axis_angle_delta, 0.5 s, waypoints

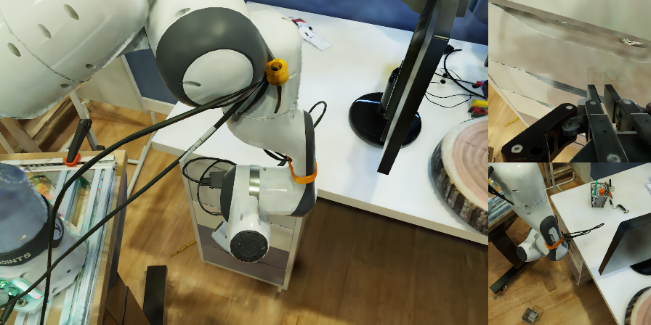R 379 252 -110, 4 75 -66, 100 -4 2, 13. Camera 336 -319 749, 4 62 -78, 100 -6 0

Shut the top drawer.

position: -3.2 -6.7 1.5; rotation: 0.60 0.69 -0.40 1.6; gripper: 8.0
